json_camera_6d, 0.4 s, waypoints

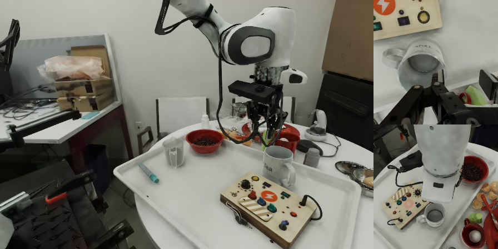R 242 29 603, 5 90 44, -47 -37 80, 51. Camera 425, -6 -92 -39
{"arm": {"position": [0.242, 0.029, 0.603], "rotation": [-0.879, 0.250, -0.407, -0.475, -0.367, 0.800], "gripper": 0.051}}

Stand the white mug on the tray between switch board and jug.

{"arm": {"position": [0.267, 0.040, 0.605], "rotation": [-0.848, 0.244, -0.471, -0.528, -0.306, 0.792], "gripper": 0.051}}
